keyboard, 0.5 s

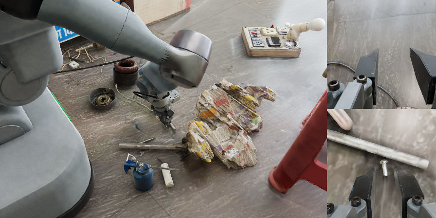R 5 996 882, 14 98 15, 74 0 -68, 19. L -112 796 1221, 65 64 41, 54 0 -84, 31. Camera 1008, 0 72 70, 100 1 0

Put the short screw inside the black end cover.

R> r1 x19 L> x1
